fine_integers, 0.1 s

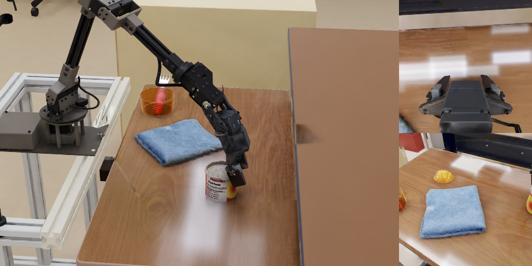R 376 -153 52, 35 -2 -94, -9 -100 -1, 51. Camera 362 -1241 748, -5 87 -49, 100 6 0
37584,-15348,5200,30806,-1350,5510,5100

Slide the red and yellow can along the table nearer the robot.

34246,-15440,5084,30667,-1085,5615,5100
